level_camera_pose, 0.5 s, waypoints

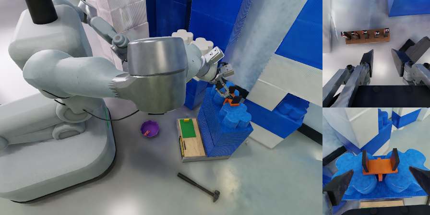R 316 538 520, 74 67 6, 8 0 -100, 100. L -141 747 895, 27 93 25, 68 0 -73, 33. Camera 1022, 0 79 62, 100 0 0
R579634380574567506508500400100 L465687474527593525568500427033

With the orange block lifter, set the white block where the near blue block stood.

R589643381574567505508499400101 L465687474527593525568500427034
